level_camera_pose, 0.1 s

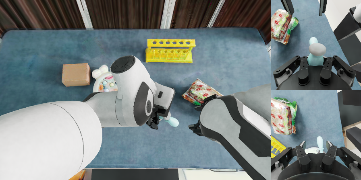R 206 673 193, -34 93 15, -41 -1 -91, 64. L 92 728 213, 39 91 -16, -37 -1 -93, 0. Camera 862, 0 91 41, 100 1 0
R551668298466593515459499409064 L523682303539591484463499407000

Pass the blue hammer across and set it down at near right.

R551668296464592515460499408064 L523682303538591484464499407000
